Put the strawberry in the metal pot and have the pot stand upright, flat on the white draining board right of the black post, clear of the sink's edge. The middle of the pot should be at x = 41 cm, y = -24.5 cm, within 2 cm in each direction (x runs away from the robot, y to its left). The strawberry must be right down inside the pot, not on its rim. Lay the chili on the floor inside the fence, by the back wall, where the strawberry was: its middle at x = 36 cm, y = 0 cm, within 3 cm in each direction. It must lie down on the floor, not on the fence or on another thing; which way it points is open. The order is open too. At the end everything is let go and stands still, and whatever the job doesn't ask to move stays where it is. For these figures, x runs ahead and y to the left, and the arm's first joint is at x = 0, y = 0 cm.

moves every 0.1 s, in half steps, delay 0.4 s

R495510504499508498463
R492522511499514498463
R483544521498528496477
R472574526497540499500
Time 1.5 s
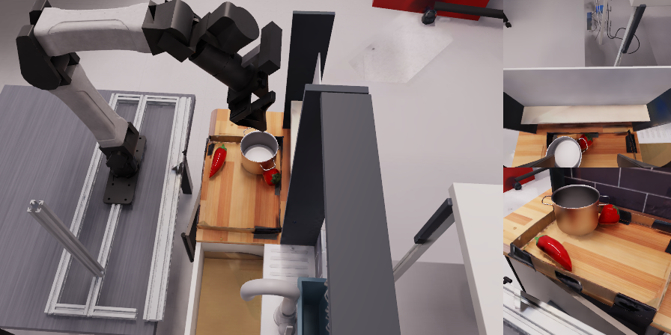C558 R510666383572569495493500400074

R467592524496552502508
R469594519496562500500
R472590511496568495500
R471586509494572492500
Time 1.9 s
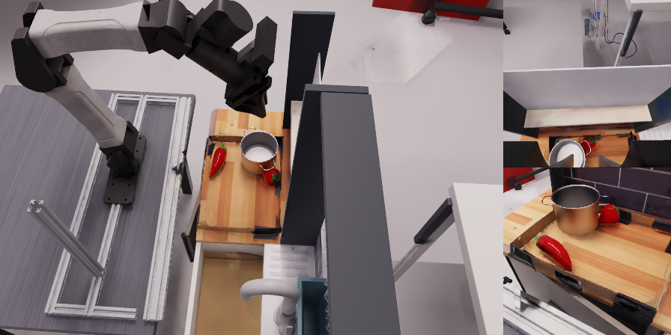C558 R509667386574566491488500401034

R468586506493572490500
R467588509493572490500
R463600506490572493500
R457602502488568499500
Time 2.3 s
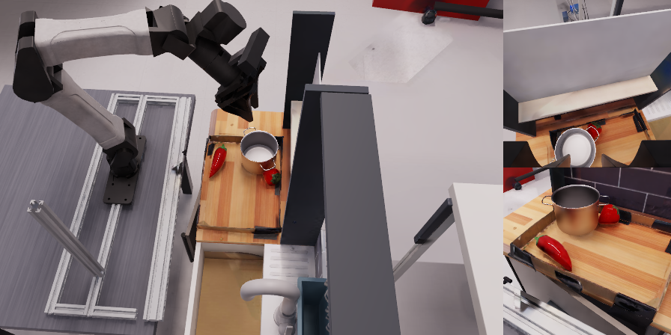C558 R503680394570567474467498406037

R457584489487554501500
R457570483487548501500
R458558482487542501500
R461556487486536504500
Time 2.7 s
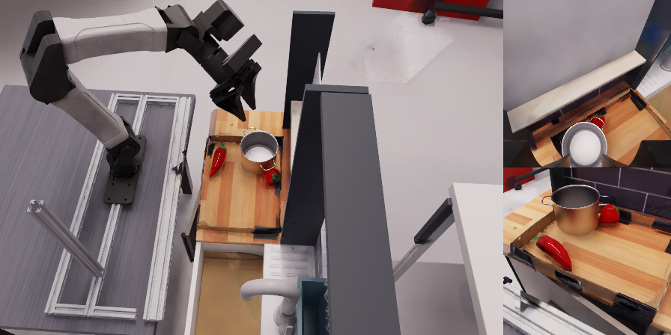C558 R501689400564562455441502419037

R464546490487528506500
R473530489490524502500
R478520490490520502500
R481520493490516502500
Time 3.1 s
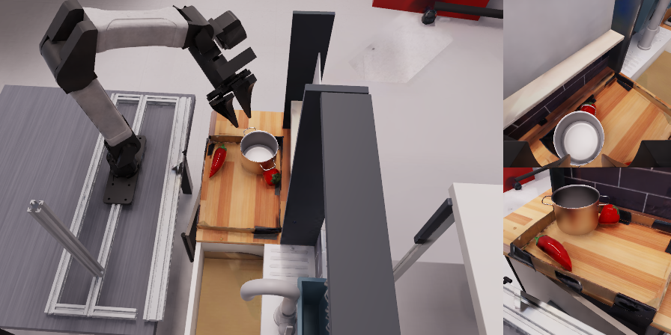C558 R497699402554560441425502433037

R480522494488514503500
R478524495489514505500
R480522494489514505500
R483516492489510505500
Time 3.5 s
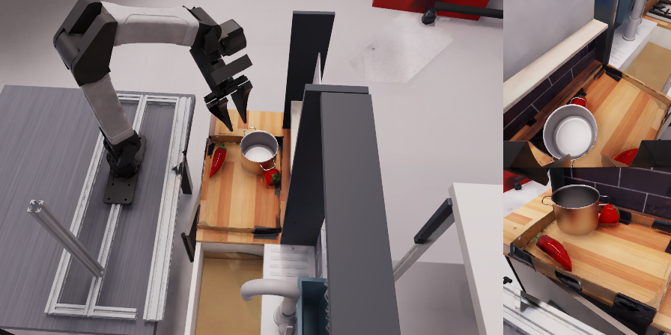C558 R494703402548560435419501442037

R484512490489506505500
R485508487490502507500
R488508488488502508500
R488508488488500508500
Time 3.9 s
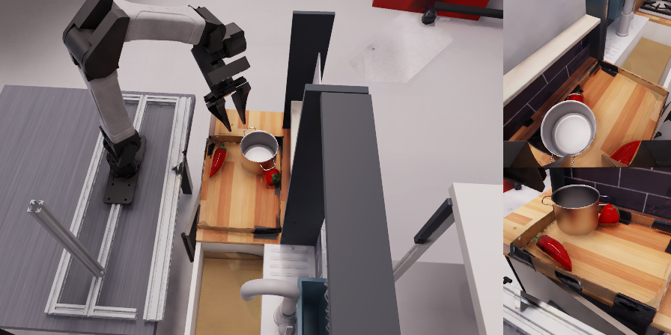C558 R493706404544559432415503448037

R488508488488500508500
R489508490490500507500
R492506493494500505500
R495504494
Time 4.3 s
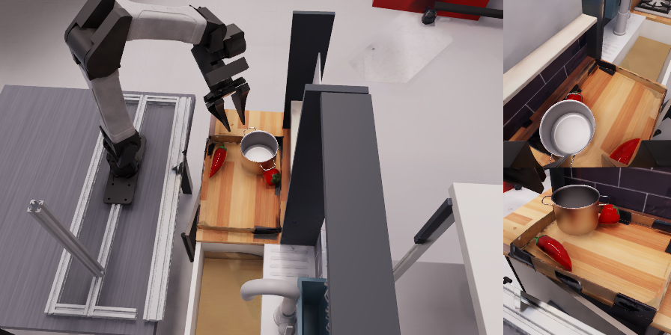C558 R493706404543559431414503449037

R496502497
hold
hold
R509510482
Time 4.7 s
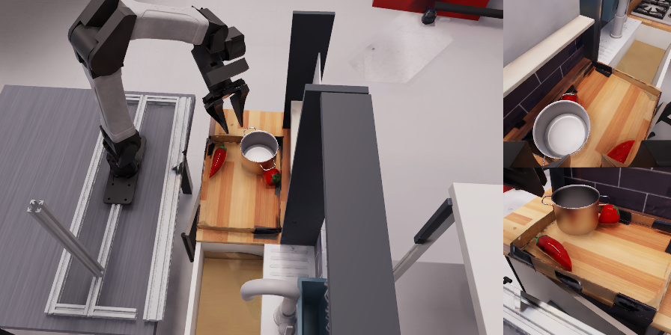C558 R492706403541557429414499449037

R521518466
R532526450
R541528446
R537514470504494494500
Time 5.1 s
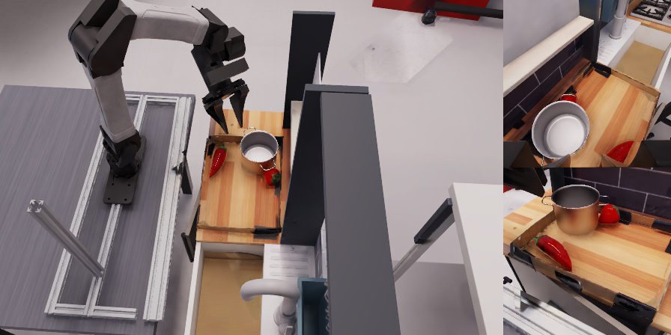C558 R492706402541557429414499449037

R538512482505492491500
R535512486507492490500
R529510486505494491500
R523512487505496491500
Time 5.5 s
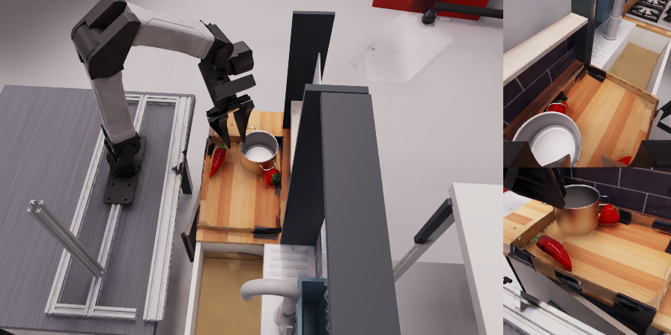C558 R493711394536557426413493452037

R522512494505496491500
R518512496505498491500
R515512495506498493500
R513514494504498494500
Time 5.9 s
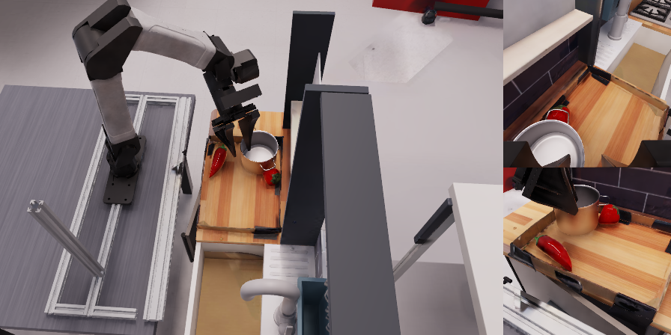C558 R497715391538557427414493450037

R508518494
R509518496
R509520496
R508522494
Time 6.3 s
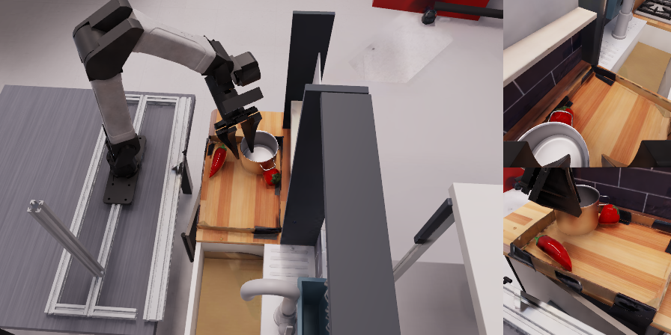C558 R498717391540557428414496449037

R506520493
R505516496
R505510496
R503510496
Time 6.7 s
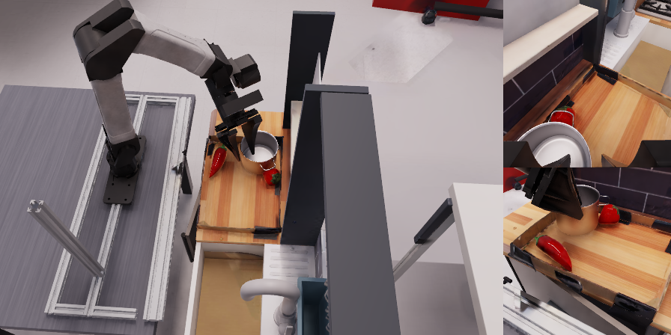C558 R499718391541557428414497449037

R503510496
R502510495
R500508496
R502506499
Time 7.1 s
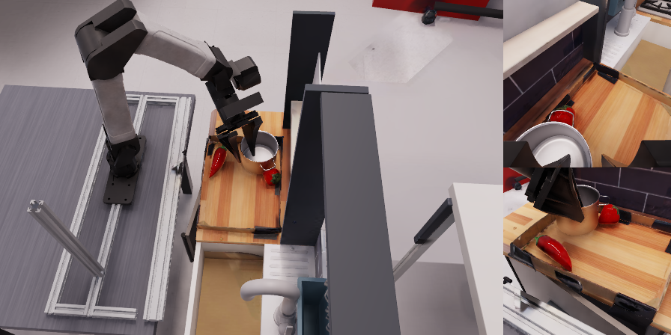C558 R499719390541556428414497449037

hold
hold
hold
hold
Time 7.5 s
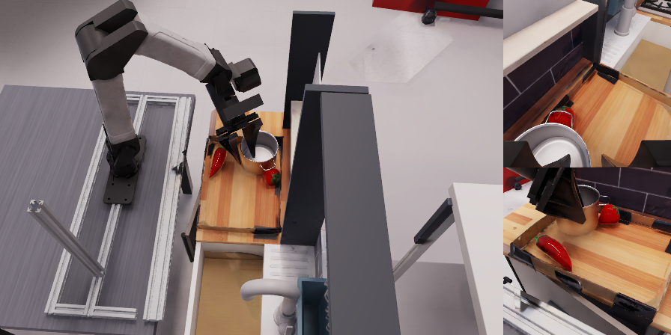C558 R499720390541556428414497449037

hold
R498500501501500502463
R498500501501500502463
R498500501501500502477
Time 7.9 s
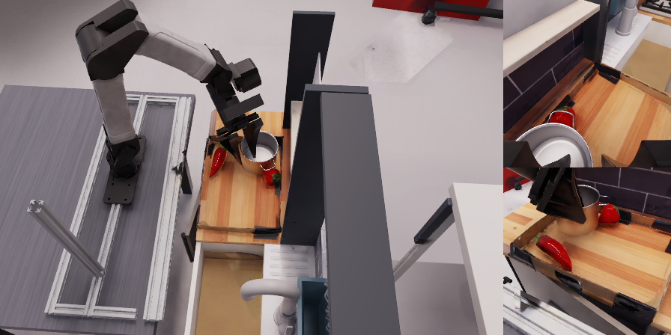C558 R500720390542556429414498448037

R498500501501500502494
R498500501501500502494
R497500499501500502494
hold
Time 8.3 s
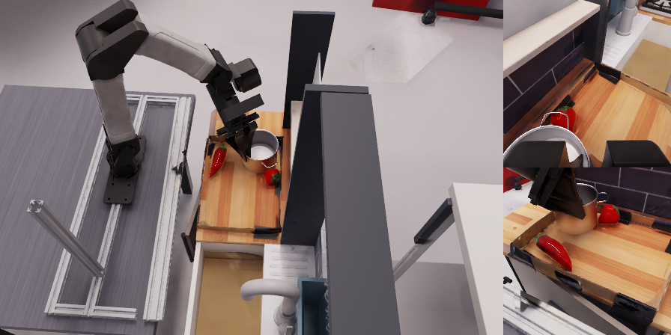C558 R500720390542556429414498448006

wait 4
R494474501504500498494
R489446501506500495494
R481412483508502489494
R477380465510502484494
R478398440506504484495
R481432423504502489495
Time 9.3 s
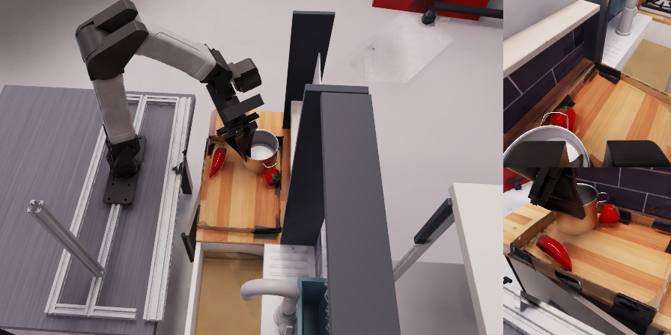C558 R500720390542557429414498448006

R480470414498500496495
R483490417
R497486422499494494495
R510478427501494488495
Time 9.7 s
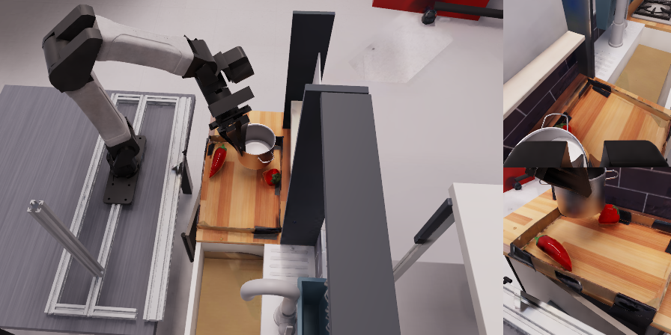C558 R497706383544557431413508451005

R515474424501494484495
R518474425499492485495
R517474423499492483495
R521476422499492483495
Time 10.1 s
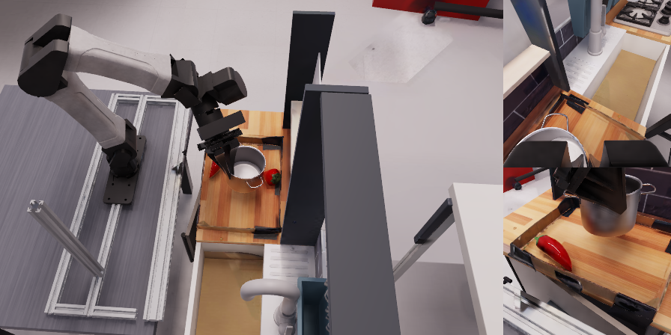C558 R490707368538559429411503455005

R527476421497490484495
R531476419497490484495
R540484420495490485495
R545492422496490486495
